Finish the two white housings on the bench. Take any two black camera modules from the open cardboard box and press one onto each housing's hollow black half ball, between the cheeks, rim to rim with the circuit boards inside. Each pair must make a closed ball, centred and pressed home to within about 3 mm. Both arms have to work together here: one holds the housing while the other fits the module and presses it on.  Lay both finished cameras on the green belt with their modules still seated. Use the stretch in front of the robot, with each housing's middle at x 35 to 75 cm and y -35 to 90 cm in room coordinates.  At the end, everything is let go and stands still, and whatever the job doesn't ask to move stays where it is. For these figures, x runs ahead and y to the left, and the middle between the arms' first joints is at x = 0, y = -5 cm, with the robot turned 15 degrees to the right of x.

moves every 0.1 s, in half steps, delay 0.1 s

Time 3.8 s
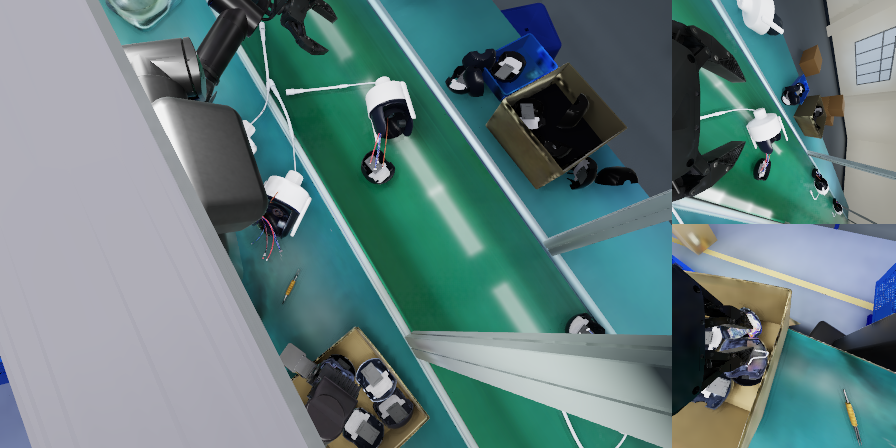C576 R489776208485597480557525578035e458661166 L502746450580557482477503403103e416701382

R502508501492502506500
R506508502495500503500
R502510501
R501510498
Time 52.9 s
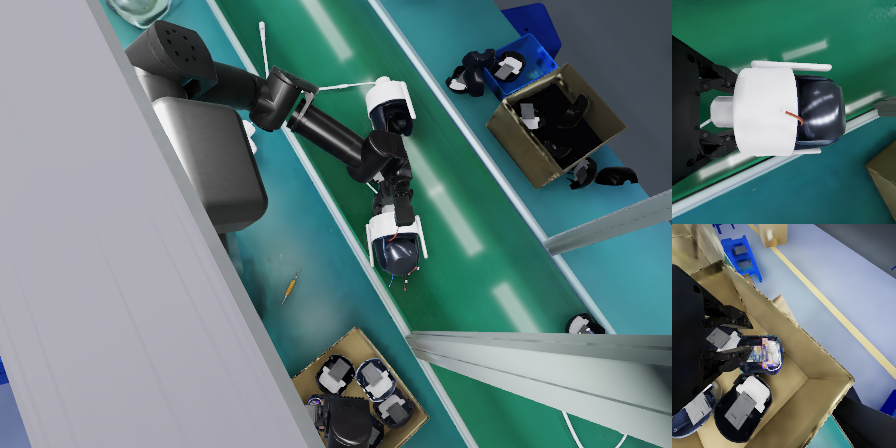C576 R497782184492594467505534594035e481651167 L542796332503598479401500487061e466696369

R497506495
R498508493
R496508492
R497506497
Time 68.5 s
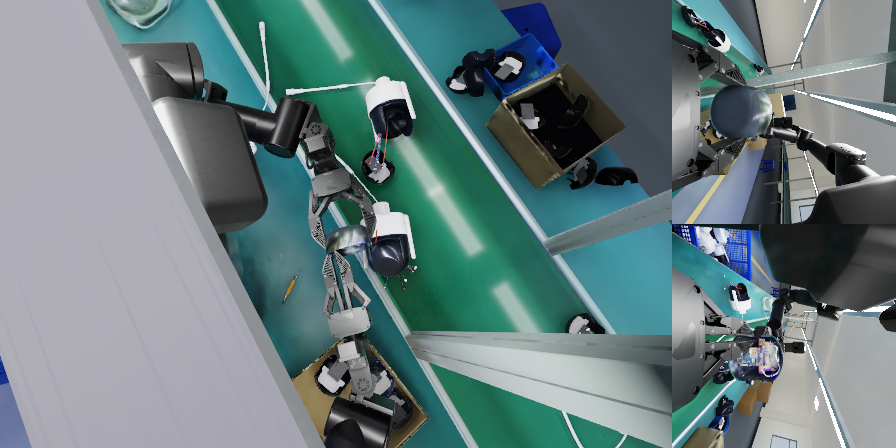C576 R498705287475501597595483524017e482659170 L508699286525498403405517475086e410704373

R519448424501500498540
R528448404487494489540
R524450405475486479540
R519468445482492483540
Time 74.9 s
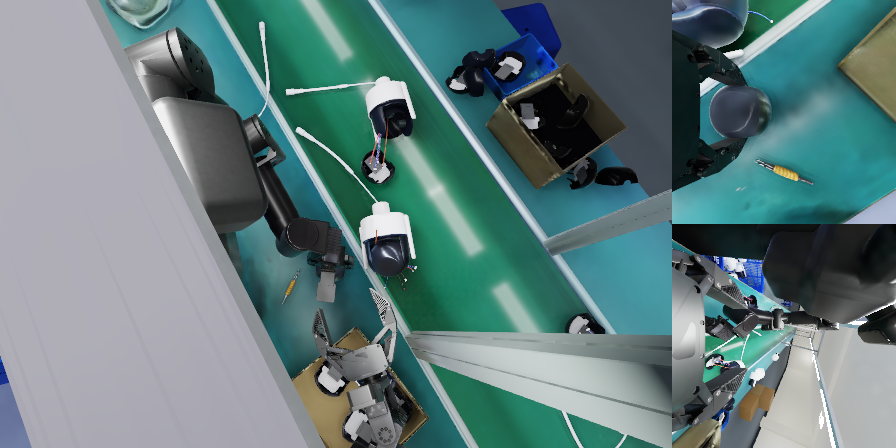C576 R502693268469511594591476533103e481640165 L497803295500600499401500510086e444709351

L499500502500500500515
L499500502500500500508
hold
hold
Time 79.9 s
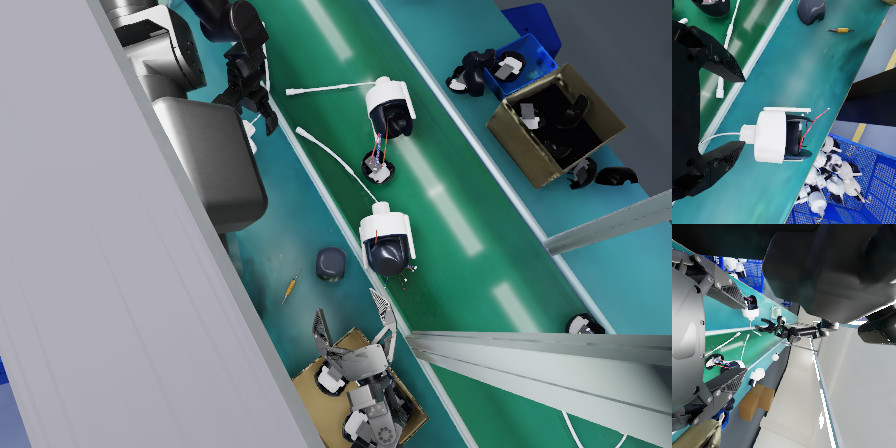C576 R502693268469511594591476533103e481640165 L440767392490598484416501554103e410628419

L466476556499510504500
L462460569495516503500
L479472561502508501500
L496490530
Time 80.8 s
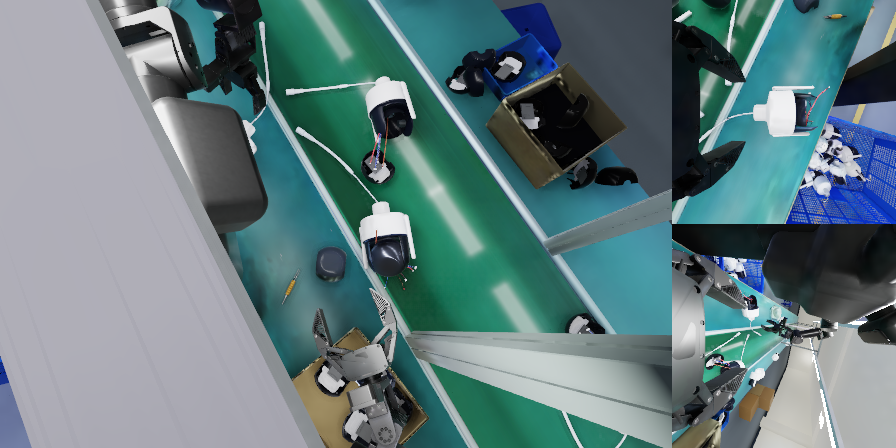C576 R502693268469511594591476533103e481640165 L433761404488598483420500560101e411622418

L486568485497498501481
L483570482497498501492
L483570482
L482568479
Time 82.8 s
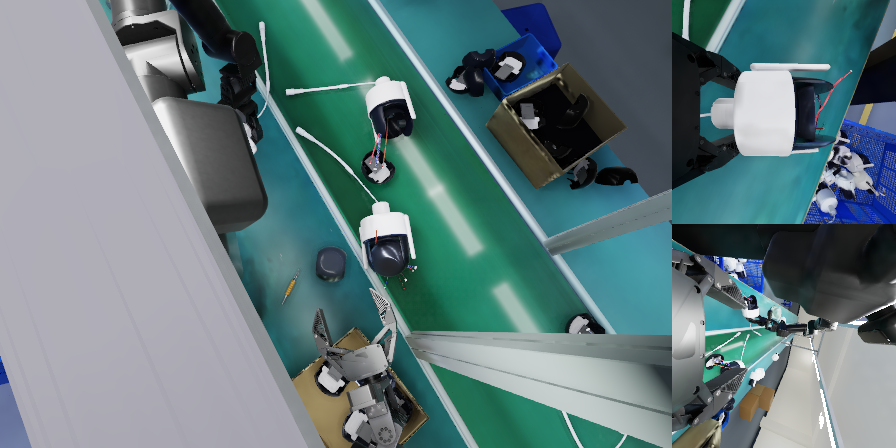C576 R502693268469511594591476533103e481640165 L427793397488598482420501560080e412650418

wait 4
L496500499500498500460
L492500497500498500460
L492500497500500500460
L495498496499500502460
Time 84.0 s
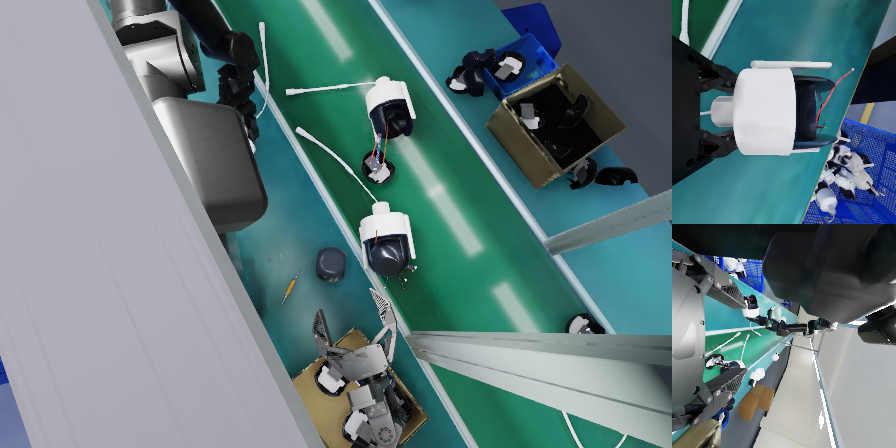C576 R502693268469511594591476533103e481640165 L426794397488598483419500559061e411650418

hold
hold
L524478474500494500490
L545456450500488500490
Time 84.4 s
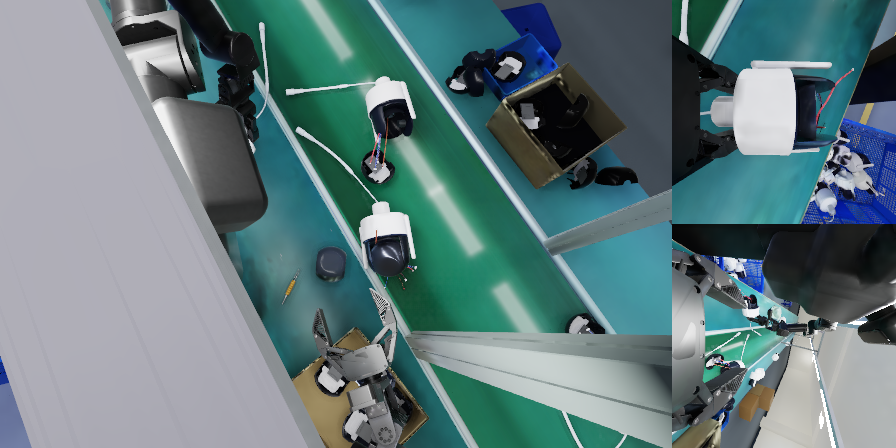C576 R502693268469511594591476533103e481640165 L426793396487598483419500558061e411649418

L557466437498480499490
L559488444501472498490
L539498465501480498490
L536498455497480497490
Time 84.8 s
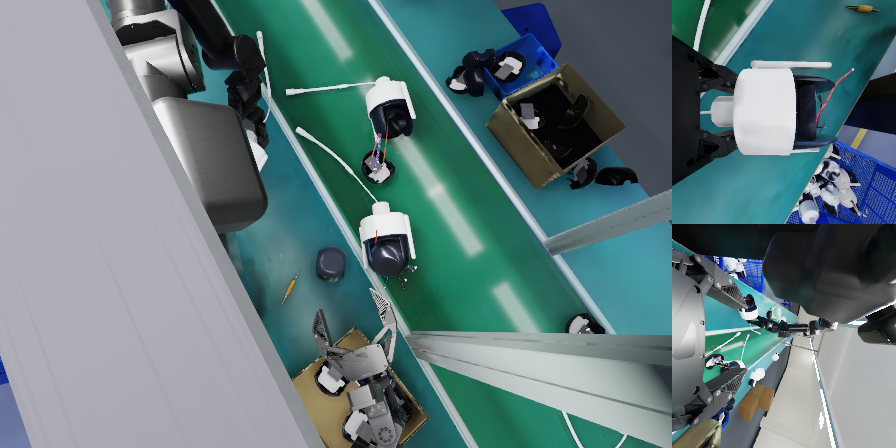C576 R502693268469511594591476533103e481640165 L435788386490598482411499545061e411648418

L545500454501472498490
L536498457498480499490
L538498452496480499490
L548500453500472500490
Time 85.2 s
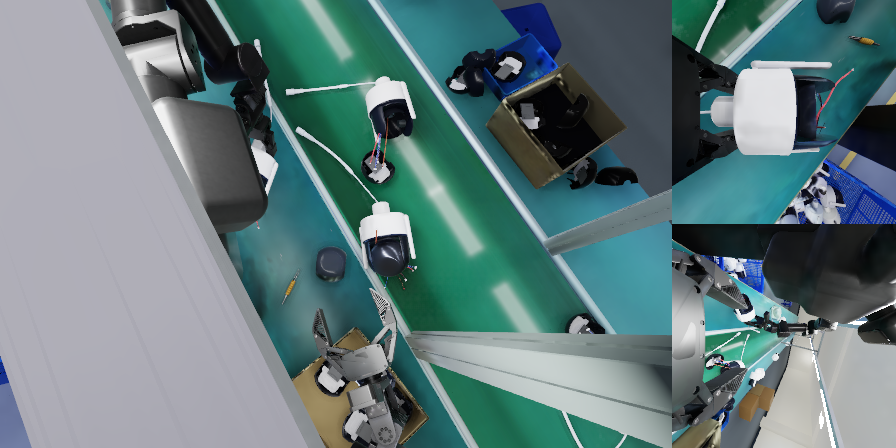C576 R502693268469511594591476533103e481640165 L441788378493598480405499530061e412651418

L541498455499480497490
L541496453499480497490
L548498453500470500490
L539496452496480499490
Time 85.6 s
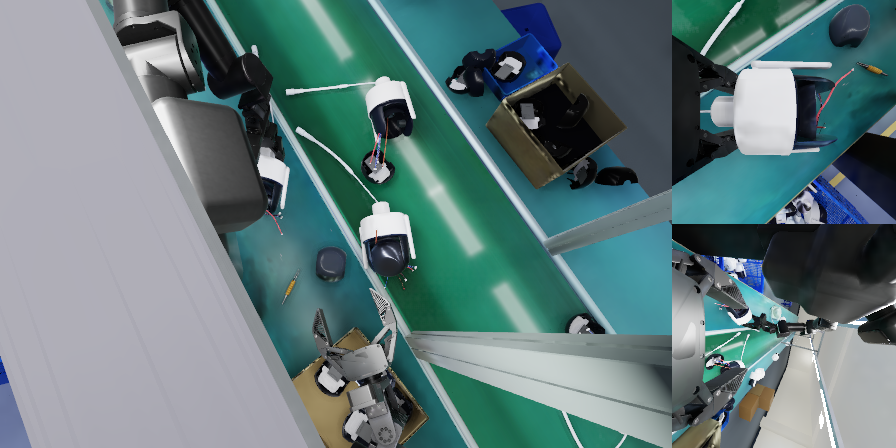C576 R502693268469511594591476533103e481640165 L448788371496598480401499512061e412655417

L538498456497484497490
L538502462501480498490
L543500453497480497490
L528500467497488497490
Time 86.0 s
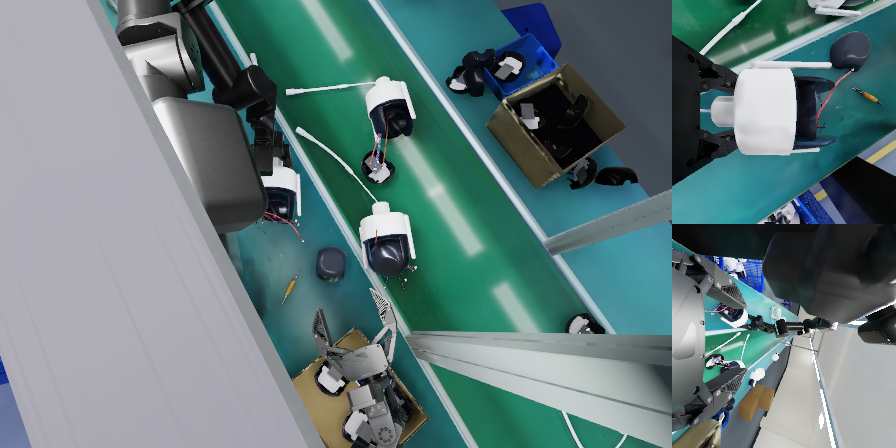C576 R502693268469511594591476533103e481640165 L454789363499598480400499498061e413661415

L524506481
L521512482
L521514482
L517512487500498500490
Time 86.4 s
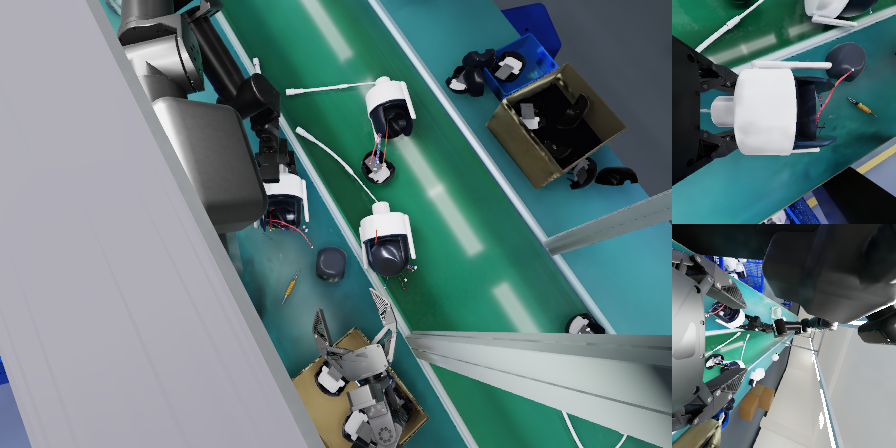C576 R502693268469511594591476533103e481640165 L458790359501598479400500494061e414666413

L514510490
L514508490
L514508490
L512510489501498498490
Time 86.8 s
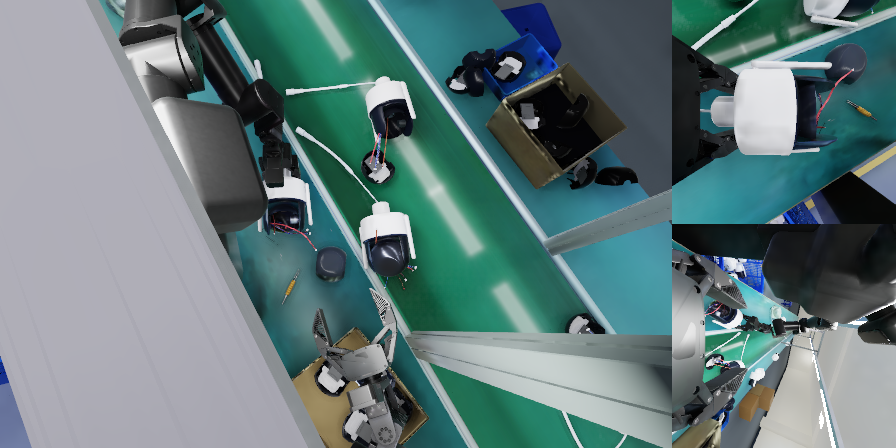C576 R502693268469511594591476533103e481640165 L460792357501598479400500493061e414670412

L511508493
L508502496
L504500499
L504500499
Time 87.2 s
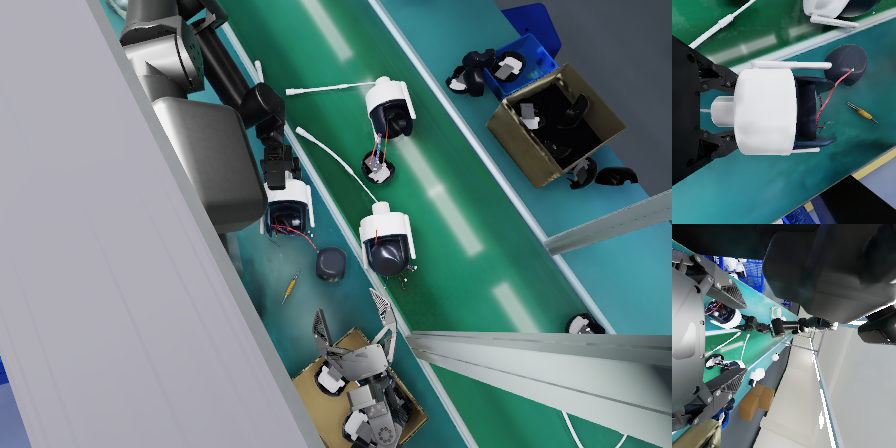C576 R502693268469511594591476533103e481640165 L461794355501598479400500493061e415671411

L504500499
L504500499
L504500499
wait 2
R496508501497498501500e500502500
R483530507493494502500e501514503
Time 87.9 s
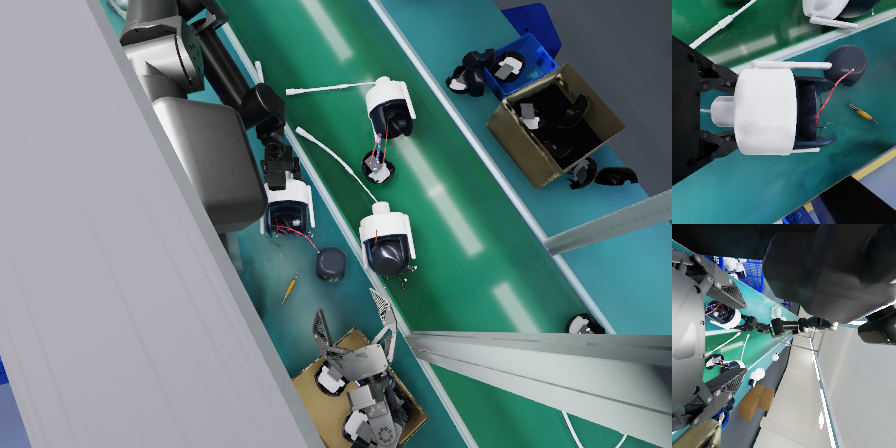C576 R502693268469512594591477533103e481640165 L461794355502598479400500493061e415672411

R463560515489490502500e504532506
R444590523484484505500e509552510
R429614529479478506500e514566515
R413632532475470504500e519578524
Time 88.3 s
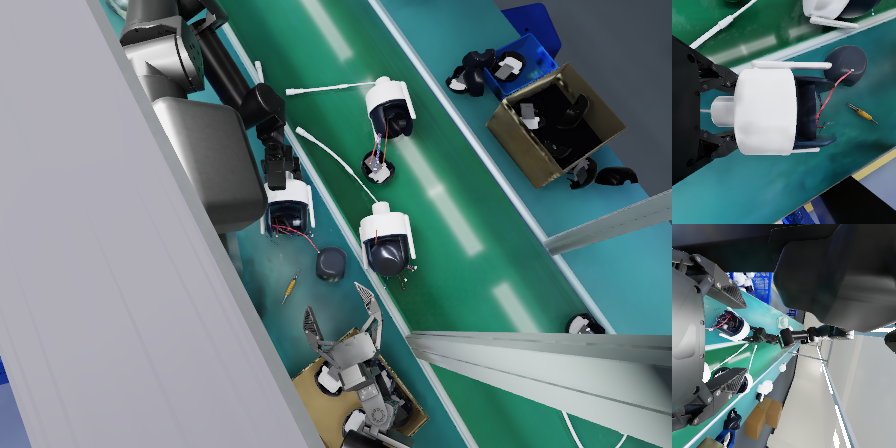C576 R493708271460521589588483544103e482647167 L461794355502598479400500493061e415672411

R404644533472466501500e526584534
R402652532468462495500e533586545
R404660527465456490500e540586558
R416660522464454481500e544584570
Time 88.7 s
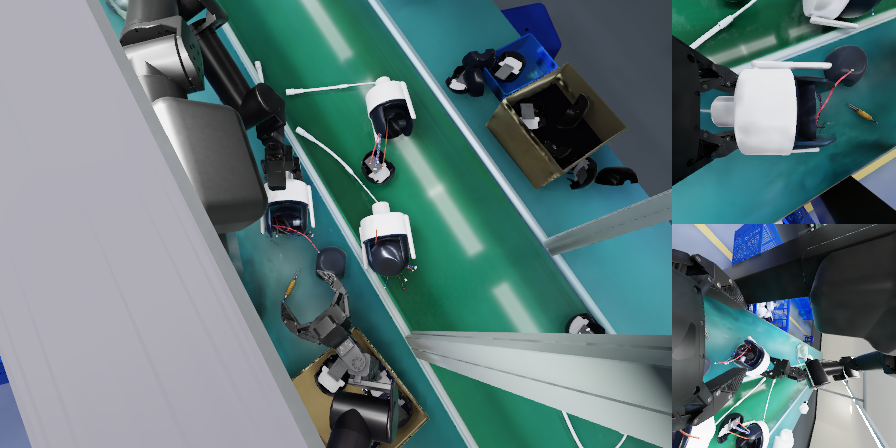C576 R475736276442538572576494565103e486661172 L461794355502598479400500493061e415672411

R435660516463454473500e549576580
R463650511465454465500e551566587
R497640509468454457500e552556596
R528624516472458451500e553546600
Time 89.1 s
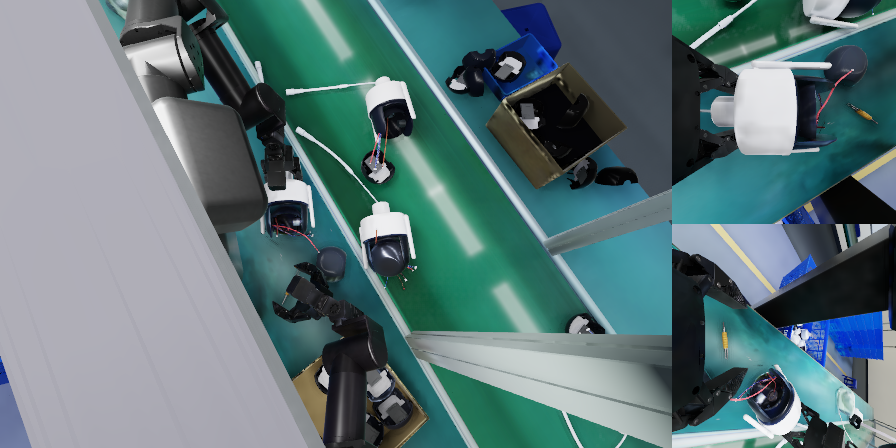C576 R462774278435570531547504588103e497678190 L461794355502598479400500493061e415672411

R559604526476462445500e550534601
R579582533481464443500e544524600
R593558544489470446500e540514594
R596538552493474447500e534506586
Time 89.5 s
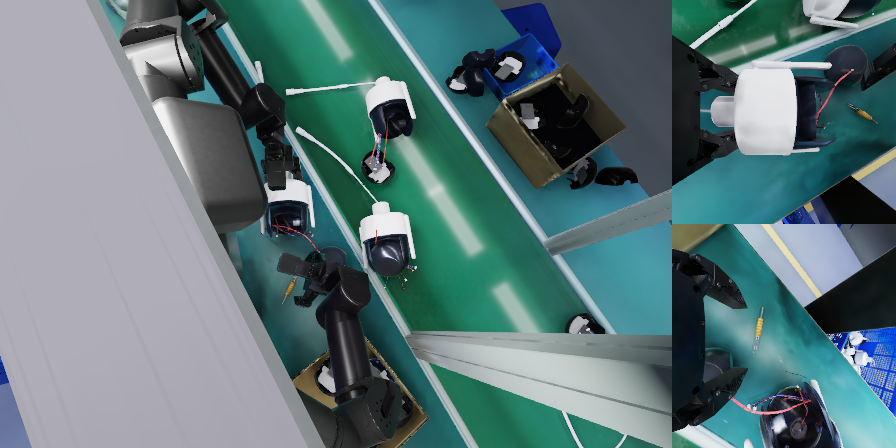C576 R476795283464593504524505597103e506685210 L461794355502598479400500493061e415672411

R592520552497478453500e527500575
R576506551500484462500e522496560
R559500537501490471500e515496543
R534496524501492484500e508496526
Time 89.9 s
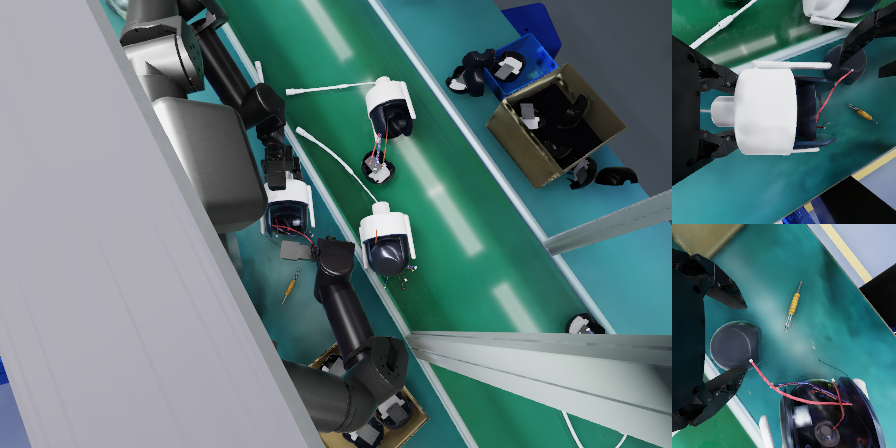C576 R493798293495600500512501599104e511685223 L461794355502598479400500493061e415672411

R512498508500496494500e502498511
hold
hold
hold
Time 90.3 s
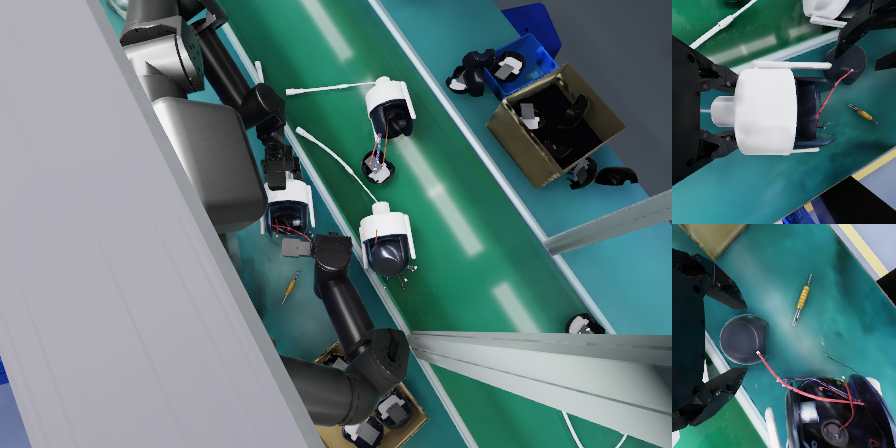C576 R496798295500600500510500599104e512685226 L461794355502598479400500493061e415672411

hold
R502506501
R506510502
R506510502
R502508501
R500510500
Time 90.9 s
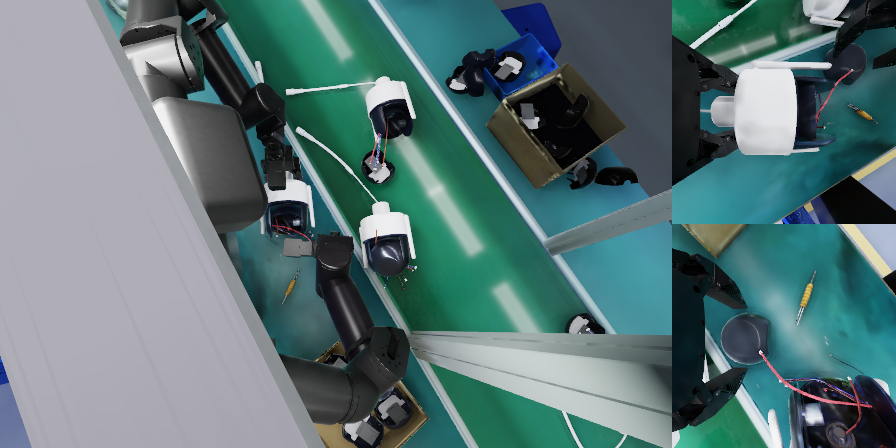C576 R498799295501600500510500600104e512685227 L461794355502598479400500493061e415672411

R500510500
R498510499
R498510499
R497510501
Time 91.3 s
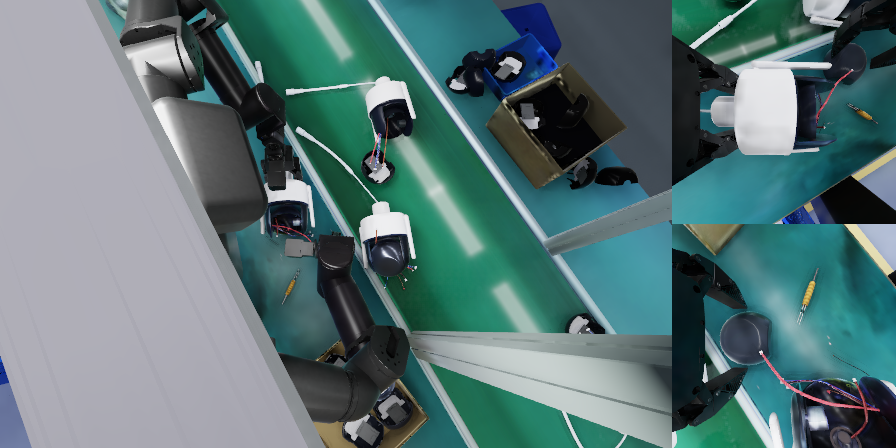C576 R499801295501600500510500600104e512685227 L461794355502598479400500493061e415672411

R497506501
R496506501
R496510499
R496512499
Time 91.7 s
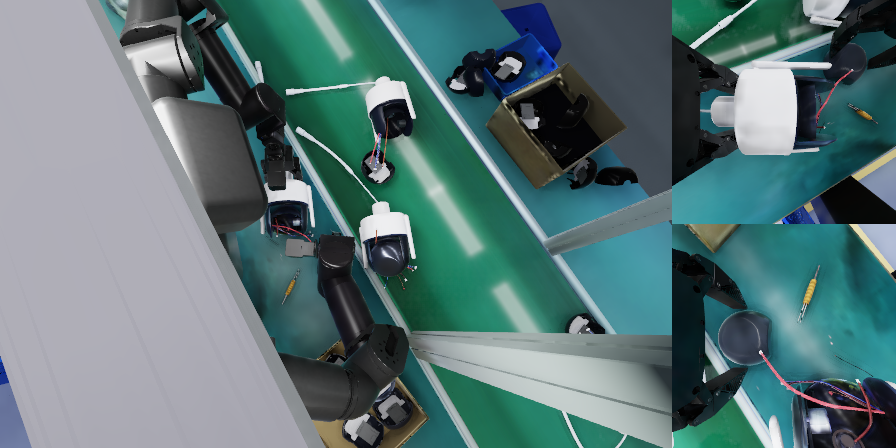C576 R499802295501600500510500600104e511686228 L461794355502598479400500493061e415672411

R496510499
R496510499
R496508499
R494504498
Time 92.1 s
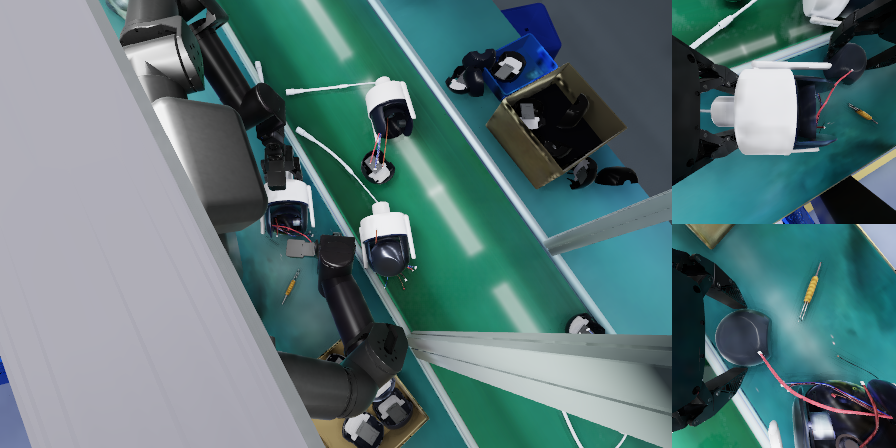C576 R499804296501600500510500600104e511686229 L461794355502598479400500493061e415672411

R494502500
R494502500
R494502500
R496502499
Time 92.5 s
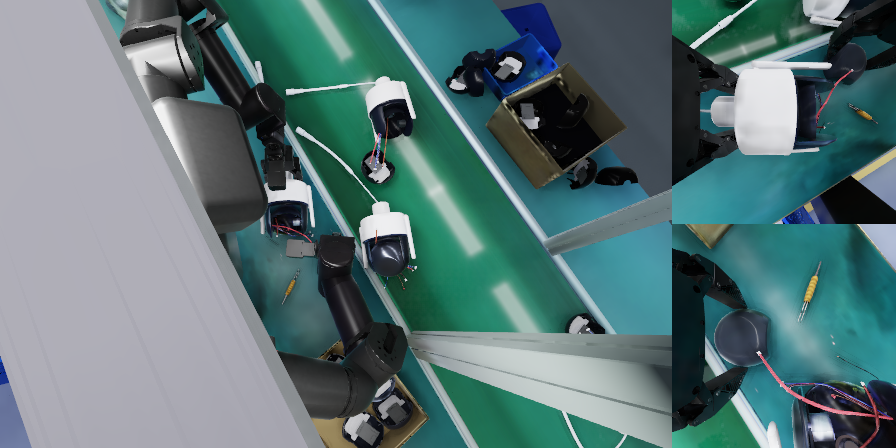C576 R499804296501600500510500600104e511687229 L461794355502598479400500493061e415672411

hold
hold
hold
R498500499500498500460
R498500499500498500460
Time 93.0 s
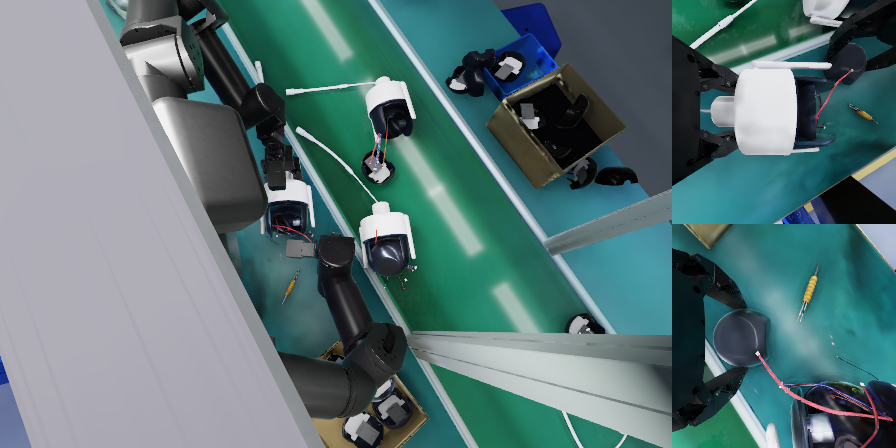C576 R499805295500600500510500600103e510687229 L461794355502598479400500493061e415672411

R501500498500500500460
R501500498500500500460
R500500500500498500460
hold
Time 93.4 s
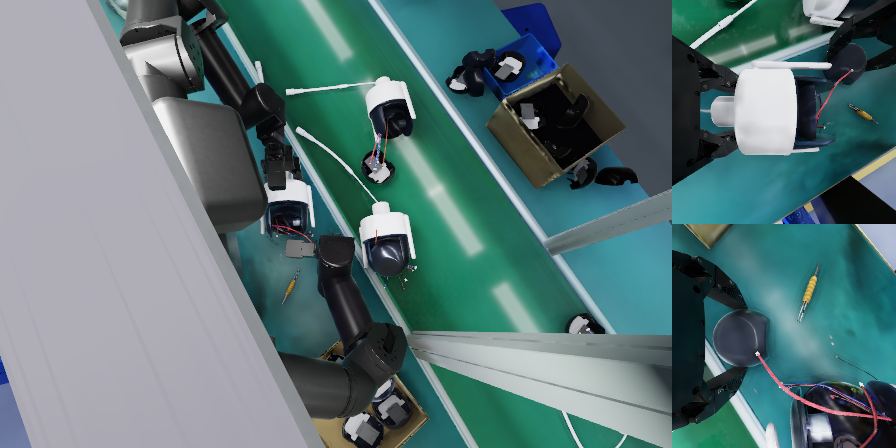C576 R499805295500600500510500600102e511687229 L461794355502598479400500493061e415672411

hold
R491488501511500499490
R480478502521498501490
R473478497523498501490
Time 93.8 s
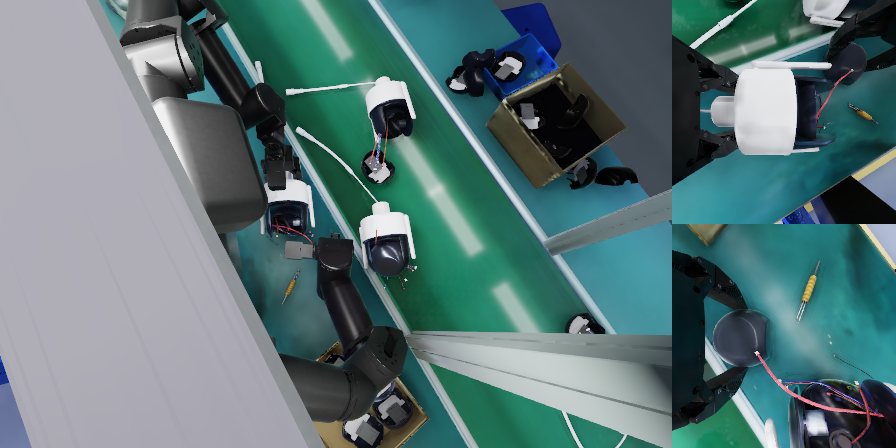C576 R498804296500600503509497600102e511686227 L461794355502598479400500493061e415672411

R475484500521498501490
R474486502520498503490
R474486502520498503490
R477486500520498503490
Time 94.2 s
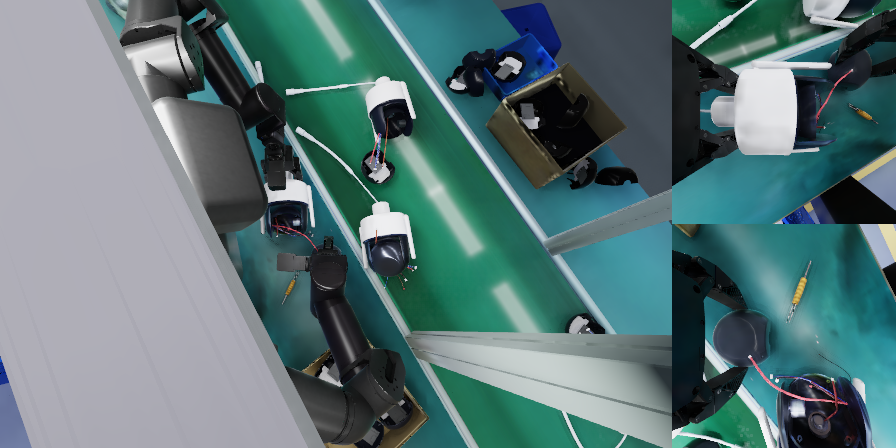C576 R493800297499598521507479597102e509684217 L461794355502598479400500493061e415672411

R475486500520498503490
R477486500521498501490
R474486502521498501490
R473488499520498503490
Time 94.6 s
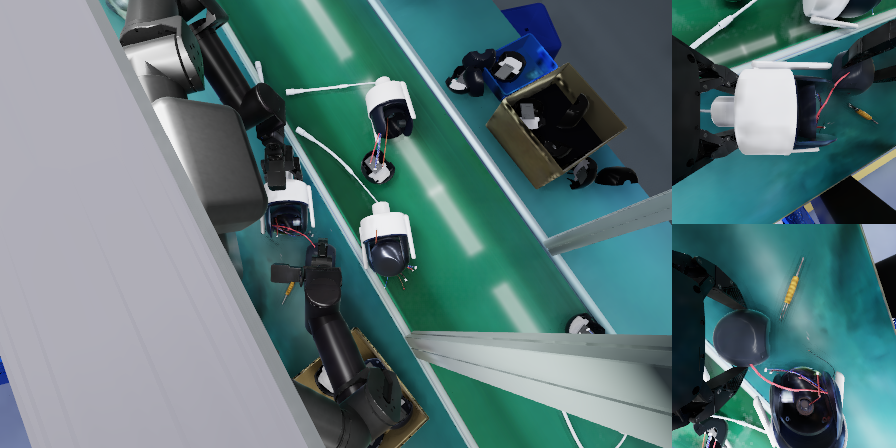C576 R489797297499593536506464593102e507683209 L461794355502598479400500493061e415672411

R475488500520498503490
R477488499518498502490
R475486500521498501490
R474486502521498501490
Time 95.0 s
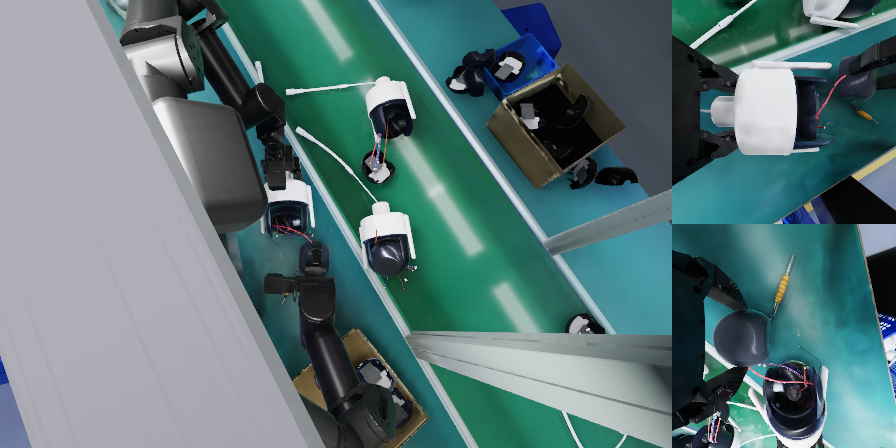C576 R485795298497588548506452588102e505682204 L461794355502598479400500493061e415672411

R473488499520498503490
R476486502520498503490
R477490499518498502490
R477490499519498500490
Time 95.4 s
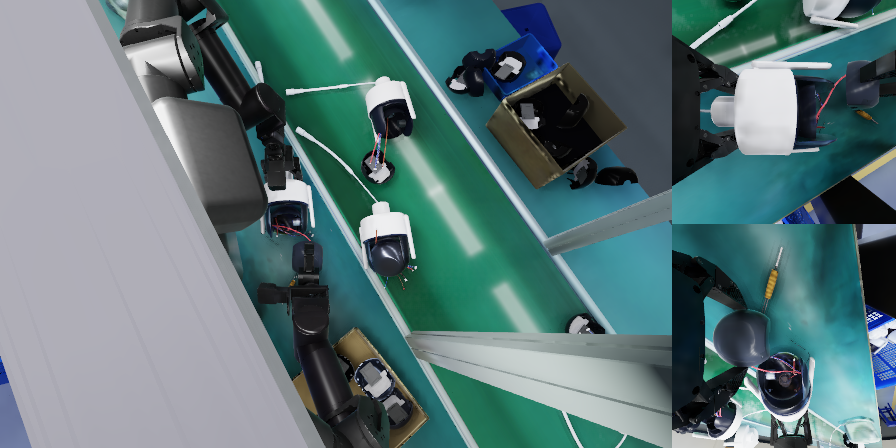C576 R479791299495577563505437578102e502682199 L461794355502598479400500493061e415672411

R477490499521498501490
R477490499520498503490
R478490497518498502490
R477488499521498501490
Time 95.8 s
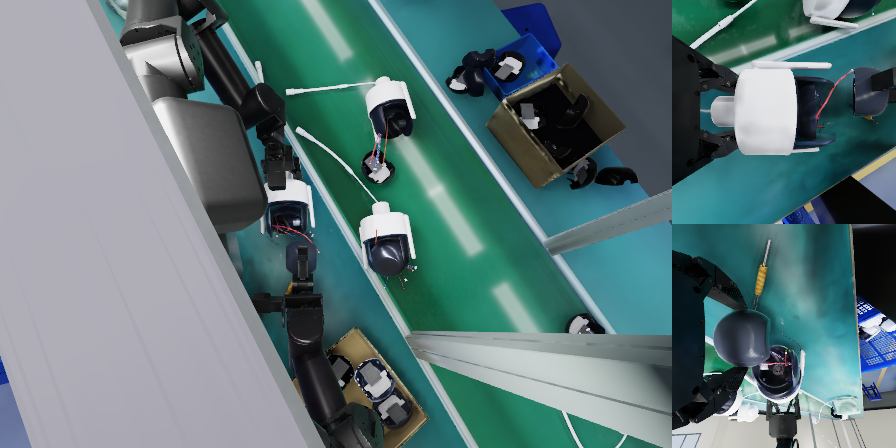C576 R475789300494567574504426567102e499682196 L461794355502598479400500493061e415672411

R475490500521498501490
R471482516525498502490
R469470536529496501490
R468464550527496501490
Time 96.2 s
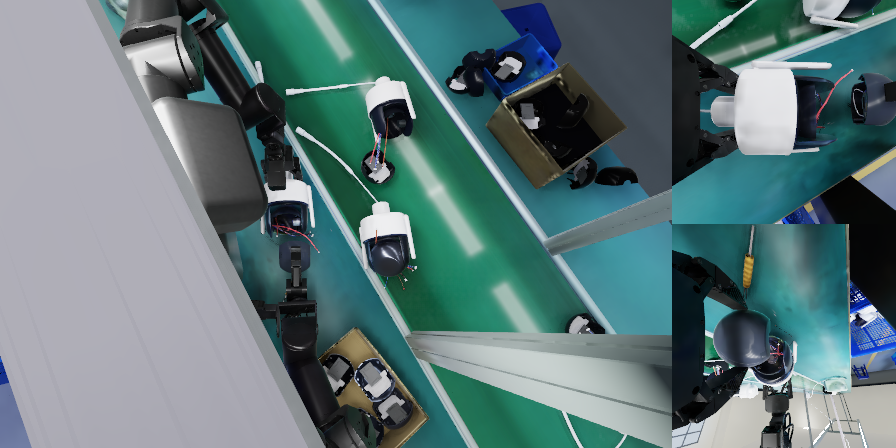C576 R471786301493555583504417555102e497684196 L461794355502598479400500493061e415672411

R472462556527498501490
R486476535516498501490
R494496511
hold
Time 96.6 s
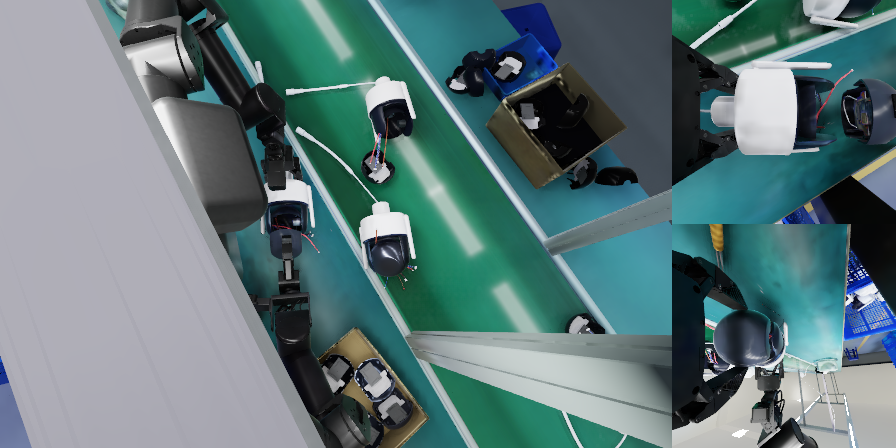C576 R465779310490540591504408540101e495688199 L461794355502598479400500493061e415672411

R503498503
R503496503
R503496503
R503498503
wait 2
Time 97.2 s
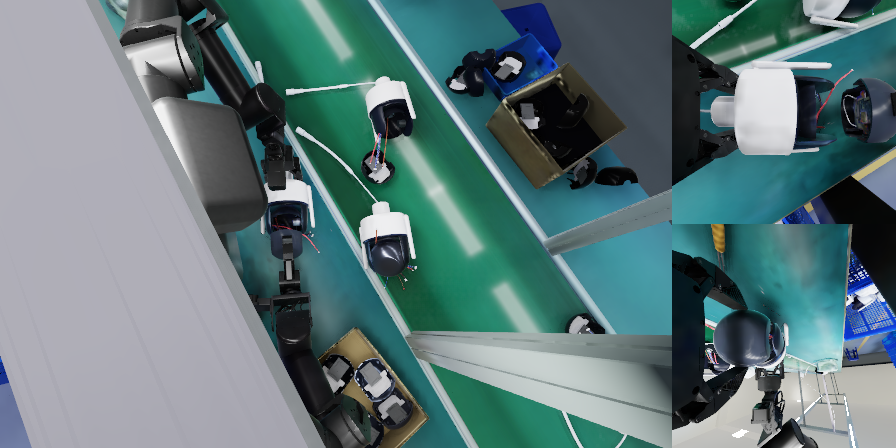C576 R466779310490540591504409540101e495688199 L461794355502598479400500493061e415672411

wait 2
R499502508
R497506514
R499510515501500498490
R498512512
R497512514
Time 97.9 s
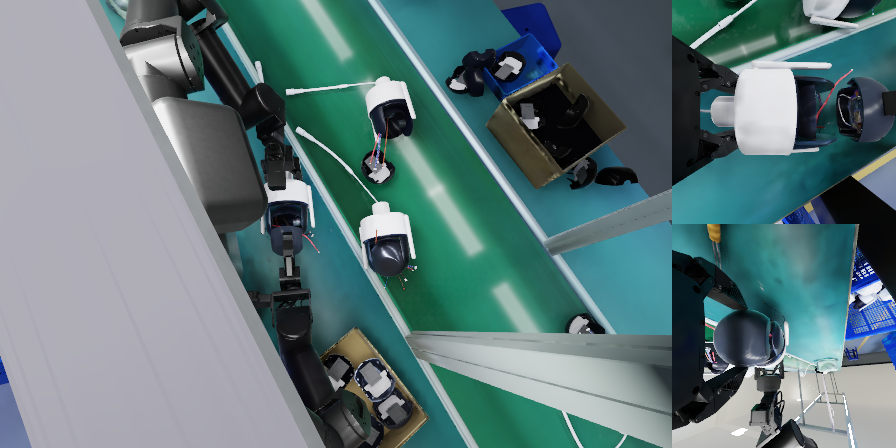C576 R466780312490539592503408539101e495689202 L461794355502598479400500493061e415672411

R497510514
R499510515
R497510514
R497510514
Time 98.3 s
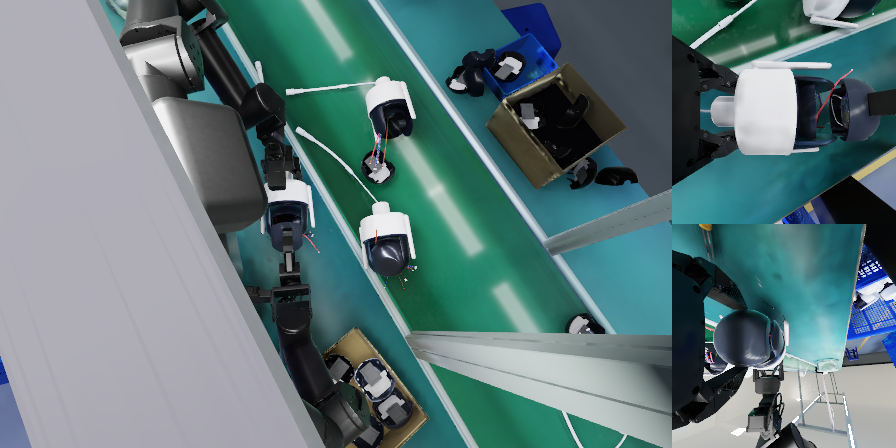C576 R465781316490539592503408539101e495691204 L461794355502598479400500493061e415672411

R497510514
R497512514
R497510514
R497508508
